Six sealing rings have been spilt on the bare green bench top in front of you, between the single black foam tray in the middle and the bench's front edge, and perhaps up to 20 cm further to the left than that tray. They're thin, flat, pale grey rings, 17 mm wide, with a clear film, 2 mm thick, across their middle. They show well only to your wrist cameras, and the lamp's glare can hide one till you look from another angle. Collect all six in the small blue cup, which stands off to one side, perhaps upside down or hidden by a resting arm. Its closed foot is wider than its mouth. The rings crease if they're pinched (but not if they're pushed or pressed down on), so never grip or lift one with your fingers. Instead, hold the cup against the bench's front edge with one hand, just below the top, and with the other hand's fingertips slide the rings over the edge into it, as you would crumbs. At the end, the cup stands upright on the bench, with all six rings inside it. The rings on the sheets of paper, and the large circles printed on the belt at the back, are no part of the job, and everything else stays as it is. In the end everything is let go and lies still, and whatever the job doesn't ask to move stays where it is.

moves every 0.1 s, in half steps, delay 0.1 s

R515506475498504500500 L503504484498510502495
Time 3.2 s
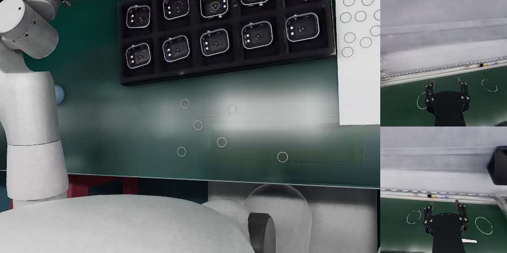C567 R507631359488527596599500513071e516627215 L394634359512528595599502487071e380627218

R529512448496510500500 L506510466496520506495
R537520436494512500500 L502514458496522508500
R535522434492512502500 L502512458496524508495
R537522434492512502500 L502510458496524508495
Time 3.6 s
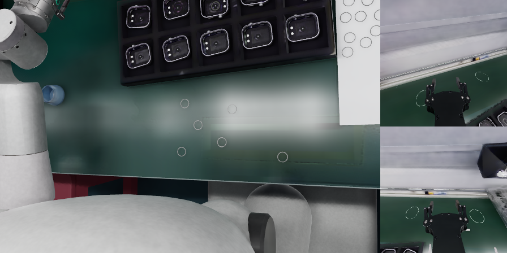C567 R513632349494529596600500507071e516627206 L396636352525531592596504472066e373626214

R537520434494512500500e509488435 L502510460496522508500
R537520434494512500500e511484435 L504512460496524508494
R537520434492510500500 L502512460498524508495
R537520434492512500500 L500510460498522508500
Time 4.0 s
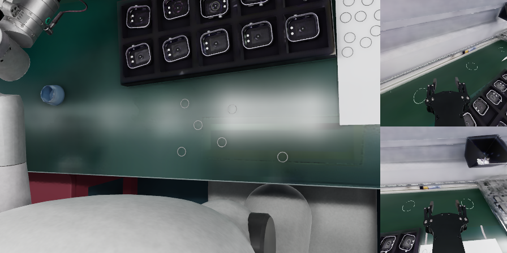C567 R520635337501532595600501498071e516625194 L397638344539535585589508455059e364622210

R537520434494512500500 L504512458496524508495
R535520434494512500500 L504510458496524508495
R537520434492512500500e505472440 L502512460496522508500
R537518434494512502500e507468442 L504512460496524508494
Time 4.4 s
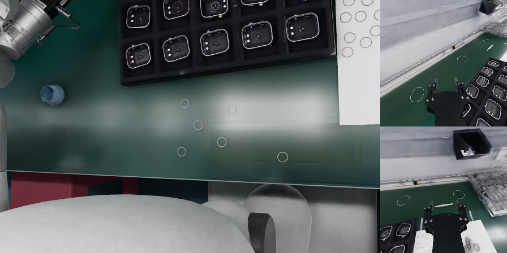C567 R528638324509536593599502490071e514620182 L399641335552540576579512440054e356617207

R537518434494512498500 L504512460496524508495
R537520432492512500500 L502512460496522508500
R537520434492512500500 L502512460496524506494
R537518434494512500500e503458448 L502512460496524506495
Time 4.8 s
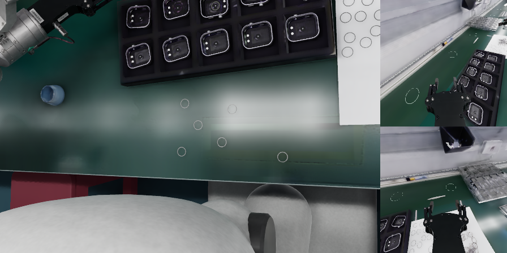C567 R535641311517540590598501481071e514614171 L400643326562544565567514427048e349613205

R537518434494512500500e509454447 L502514460496522508500
R537520432492510498500 L506514458496524508494
R537520432492512500500 L506514458496524508495
R537520432492514502500 L504514460496524508500
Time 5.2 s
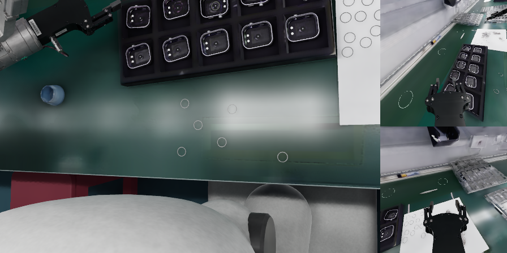C567 R543644299524543587596501473071e514606162 L401645317570549552552515416042e344608206

R537520434494512500500e506450460 L504514460496524508495
R537518434494512500500e516446459 L504512460496524508495
R535522434492510498500 L504512460496524508500
R535522436496508500500 L504512462496524508494
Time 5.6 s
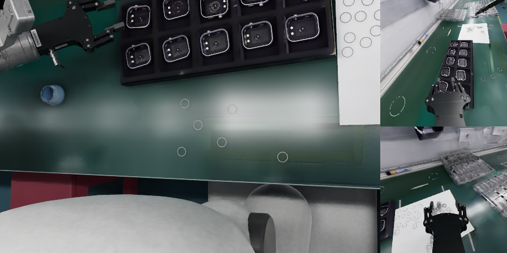C567 R550647286531546583593500464071e513597154 L403648308576554537535514407036e340604207

R537524434498506500500 L504512462496524508495
R539528432498508500500e513448471 L504510462496524506500
R537528432498508500500e519448475 L504510460496524506494e473468517
R535530432496506498500 L504512460498524508495e471462519
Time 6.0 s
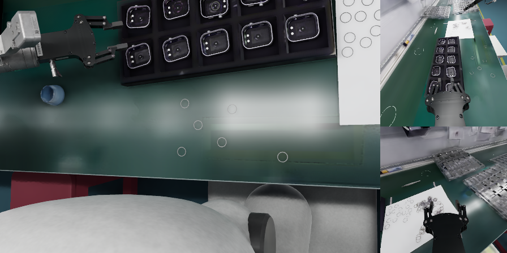C567 R557651274536546581591501459071e512588149 L404650300578558521517512402031e337601210

R537528434496506500500 L502514460498524510500
R522518459 L506514452496530508494
R509508484e516484495 L507514444495534510495
Re522488499 L507516442495536512492e478466533
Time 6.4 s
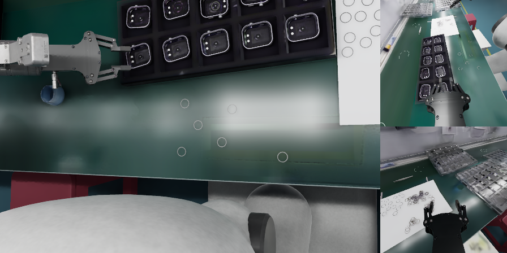C567 R563655264538547580590501456071e513583146 L405654289577564504496510401024e333596213

R500504498 L509514441497536510494e478464537
L500508468498520506500
L503508470498518506495
L504510462496524508495e493484524
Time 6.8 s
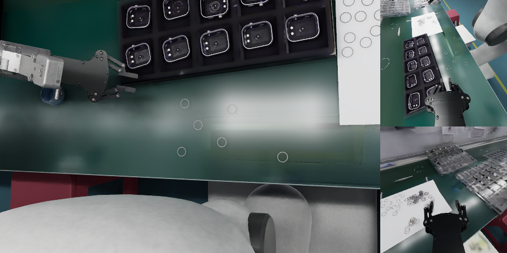C567 R563655264538547580590500457071e515582146 L406656279572568486476506403017e331592218

L508508464496522504500e491480528
L501504484500512504500
Re514494499 L501504486500510504500
Re514492499 L501504480498512504500
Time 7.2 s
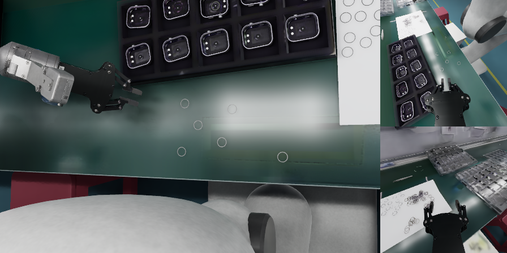C567 R563655264538547579590500456071e515581146 L407658273567570476464503407013e330589222

L505504482498512502500e493480520
L505502486500510502500e491474524
L495502488500510504500
L501502488500510502500
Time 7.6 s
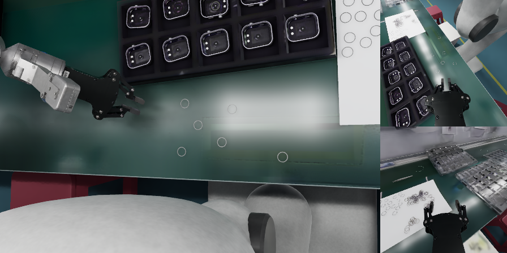C567 R563655264538547580590500457071e516581146 L407659270564571470457501410013e329587225

L503504488500508502500
L503502490500506500500e495484516
L502500494e495482514
L496498500
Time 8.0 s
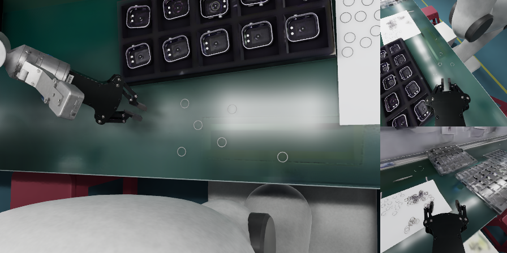C567 R563655264538547580590500457071e517581146 L408660267562571467452501412013e329586227

hold
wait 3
R482500501498486498500 L486496501502486498500
R464502504496470496500 L474492501504470494500
R460504502494462494493 L462494496504466496507
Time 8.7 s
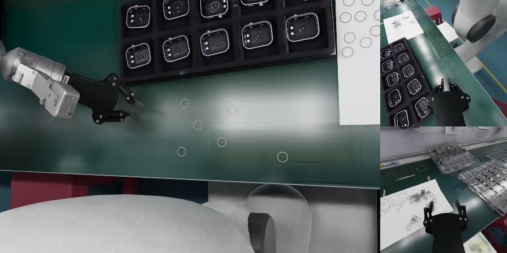C567 R560655264533547582593500463071e518579146 L407659268565571473459503409013e327581225

R462502500496462494493 L464494494504466496507
R462502500496462494491e514488499 L464494494504466494511
R462504500494462494495e508496502 L464494492504466494508
R466502502496466494494 L463496490502466496511
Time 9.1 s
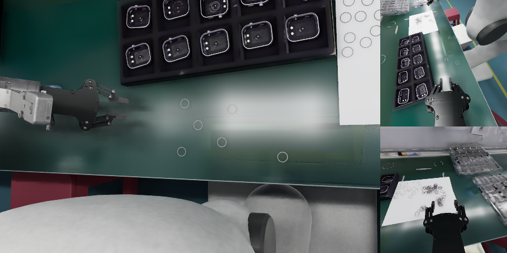C567 R551656265510549586600495491062e525574146 L400656269574568495485509402023e322565218

R464502504496464494500 L463496488502466496507
R462502502494462496494 L463494490504466494510
R462502502496462494500e518506509 L465494490502466494507
R462502502496464494494e510514507 L465496490502466494510
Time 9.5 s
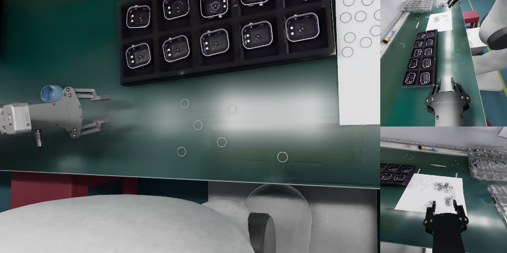C567 R543656265488553584598492519055e531573148 L393654269575563518512513402035e321550216

R466500508498466496500 L468496492504466494507
R462500508498462494494 L468496492502464494511
R462500506496462494500e527514519 L470496491502464494508
R462500506496464494494e523520519 L470498491504466494511
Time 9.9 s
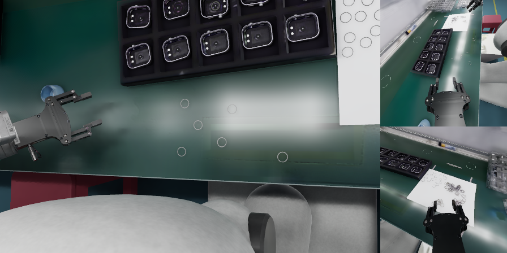C567 R534657265468556576589490544048e537574151 L386653269570559540539515409047e322543216

R466498510498466496500 L472498491504466492507
R462498506498462496494 L472500491504466492510
R462500506498462494500 L472500493504466492507
R460500506498462494494e536518532 L476502493504466492510
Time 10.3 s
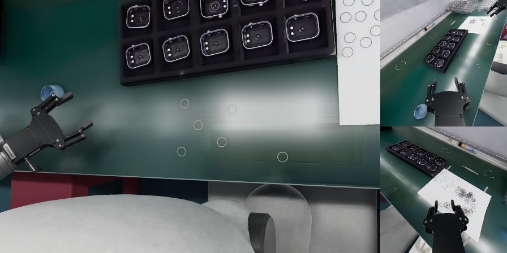C567 R526657265451559564574490566042e544576156 L379652269560553560562516423059e322542216

R458500506496462494500e536520536 L478502493504466492507
R462498510498464496494 L474504493504466492506
R460498508498462496500 L470506495504466492500
R462500506498460494494 L468510496504464492500
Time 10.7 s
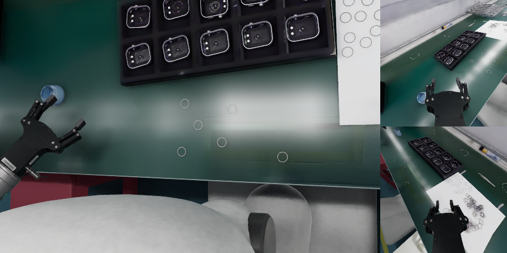C567 R517658265438563547553490584035e552578164 L373652270544548576581515443068e322546216

R462500506498460494500 L466512494504464492500
R462500506498462494494 L470516493504466492500
R462500506498462494500 L468518496506466492500
R462500508496462494494 L470520495506466492500
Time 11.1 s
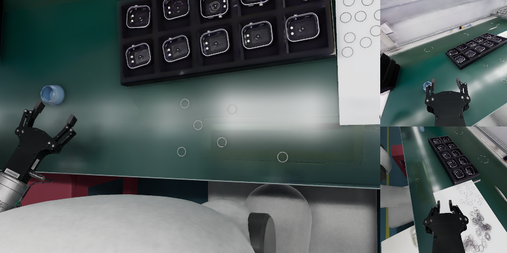C567 R509658265430566527528491596028e562578176 L365654270524542587594512468069e321553215

R462500508496462494500 L472522495504466492500
R462498510498460494494 L474524495505466490500
R464498510500460494500 L472524495506464492500
R467496514500462494494 L472524495504466492500
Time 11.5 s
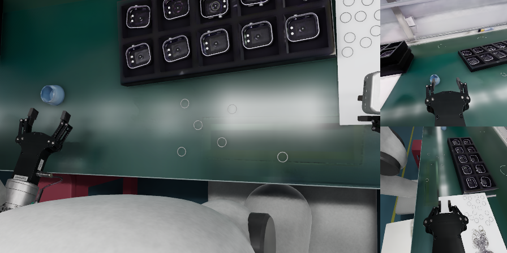C567 R501659264427569503500495600021e569579193 L358658269502538593600508494069e321563213

R467494516500462496500 L472522497505466490500
R467492522502466496494 L472522499506468492500
R467490528504474498500e491536559 L480520499504474494500
R471490521504478500500e495520554 L484514499504478496500
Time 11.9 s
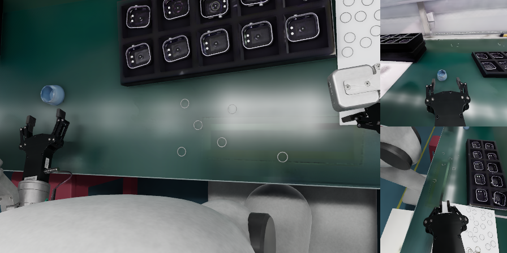C567 R494660264431571482474499597014e570585206 L351662269482535592598502519069e323572211

R489494517504488498500 L492508498502488498500e507516474
R489494515502490498500 Le503504472
R486498505500488498500 L498504494
R480496509500486500500e498502538 L502502498
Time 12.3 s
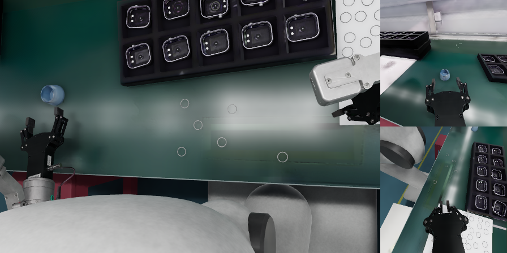C567 R491660265435572475464499593013e569588213 L349663269475534591597501526069e324575208

R484498507500486500500e500496544
R491496514502486498500
R490496508502490498500 Le503502480
R490496508e501494518 Le503500482
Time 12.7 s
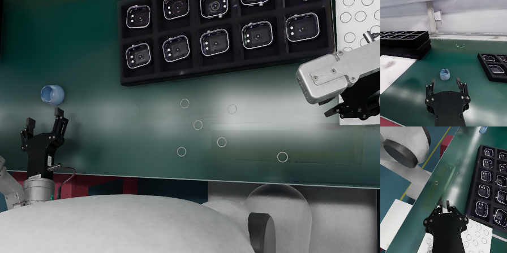C567 R488660265438572469455500590013e568589219 L350663269476534591597501526069e324575207

R498498504e505488512 L498502494
R504498506
R500498504
hold
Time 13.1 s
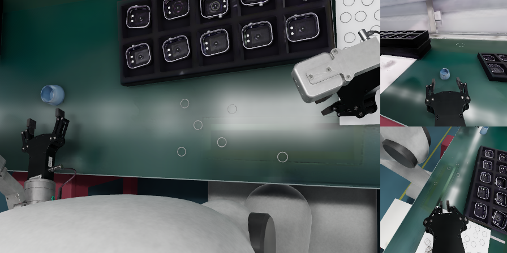C567 R488659266438572468454500589013e568589221 L350664269475534591597501526069e324575206

hold
hold
hold
hold
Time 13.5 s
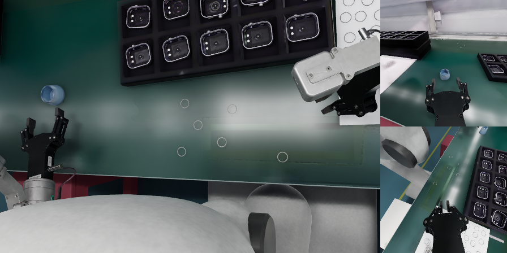C567 R488659266438572469455500589013e568589221 L350664269475534591597501526069e325576205

hold
L495510520510500502500
L488520541520500505500
L486520545514500503500
L490518537e513524483
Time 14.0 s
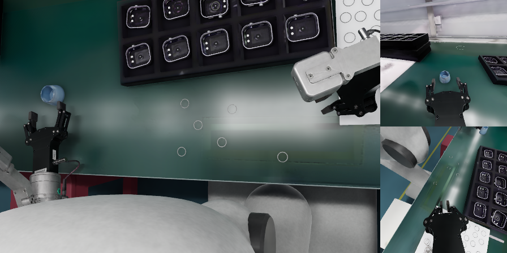C567 R488659266438572469454500589013e568589221 L348666274475527593597501526069e327581203

L490516533e511518481
L487520527
L489518529
L492516532
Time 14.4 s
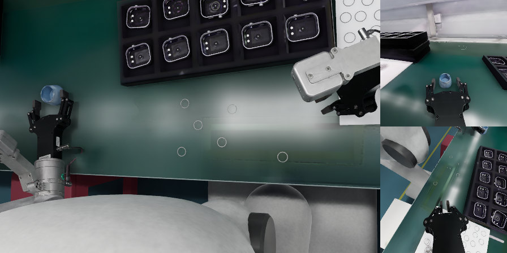C567 R488659266438572469454500589013e568589221 L347671280475527593597500526069e329585202

L495510520502500500460
L498502508502500500460
L498500500500500500460
L500500500500500500460
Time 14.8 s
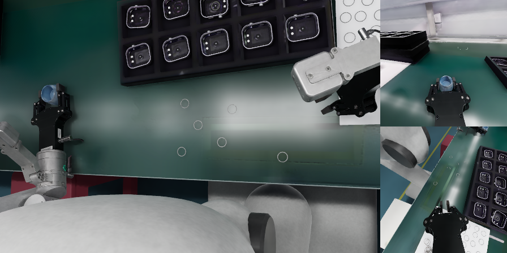C567 R488659266438572469454500589013e568589221 L346672283475526593597500526042e329587202

L500500500500500500460
L500500500500500500460
L500460498
L500420498
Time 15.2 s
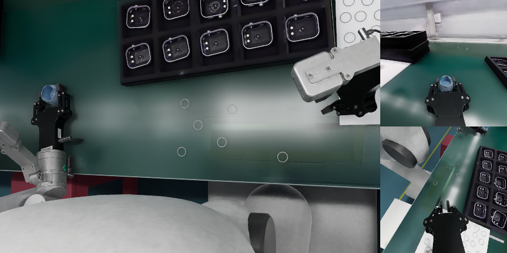C567 R488659266438572469454500589013e568589221 L346671283475526593597500526042e329586202

L500442502
L502484502e496486494
Le501502488
hold
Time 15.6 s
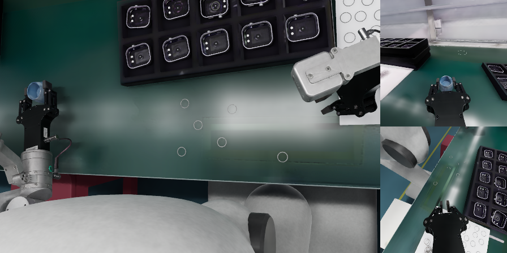C567 R488659266438572469454500589013e568589221 L346662283475526593597500526042e326579204

hold
hold
L521498479498506500490
L542498456494512500490
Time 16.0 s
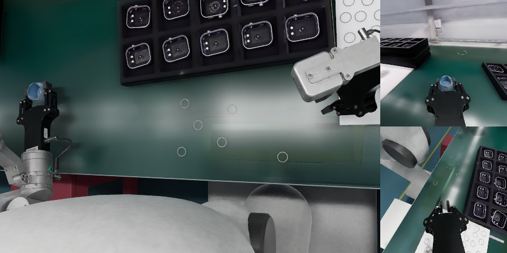C567 R488659266438572469454500589013e568588221 L347662283476526594597500525042e326579203

L547500444492516498490
Re509476516 L528500465496510498490
Re511470517 L528502465496508500490e503494480
R508498506 L544500454496512500490e505494474
